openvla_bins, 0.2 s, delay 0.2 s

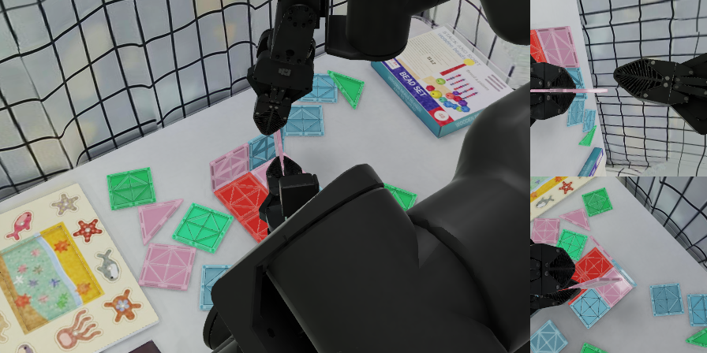R 10 -76 960, -17 56 81, 98 18 9, 0. L 26 -15 1011, -11 -65 75, 99 -12 5, 6. Camera 872, 0 -64 -77

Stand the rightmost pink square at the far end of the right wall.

127 126 134 134 105 110 0 128 129 133 127 147 107 0
